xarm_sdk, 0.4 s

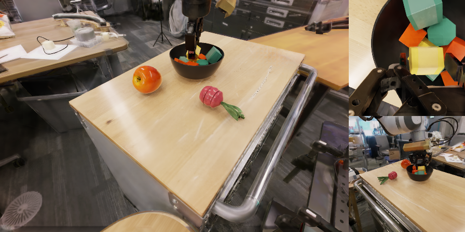R 644 -62 66, 9 -15 -99, -38 91 -17, 57. Camera 352 387 299, 46 -54 -70, -78 -63 -3
arm.set_servo_cartesian([644.5, -62.3, 65.6, -170.2, 1.6, -157.4])
arm.set_gripper_position(551)

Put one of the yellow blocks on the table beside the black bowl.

arm.set_servo_cartesian([643.5, -62.0, 65.2, -170.3, 1.4, -157.4])
arm.set_gripper_position(162)
